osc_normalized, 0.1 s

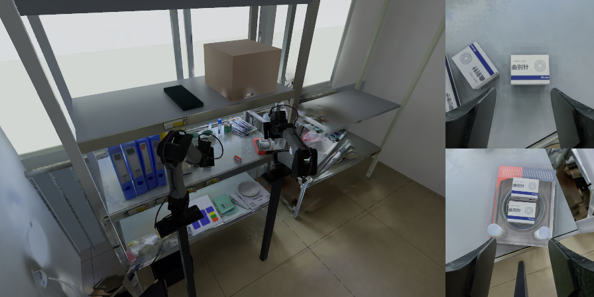R 189 -386 137, 78 -31 -54, -37 -93 -1, 62. L 265 35 57, 73 -44 -53, -49 -87 4, 63. Camera -678 503 901, 69 -43 -58, -53 -85 0

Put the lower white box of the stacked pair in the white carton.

[0.000, 0.000, 0.000, 0.000, 0.000, 0.000, -0.44, 0.013, -0.018, -0.015, 0.002, -0.004, -0.003, -0.44]
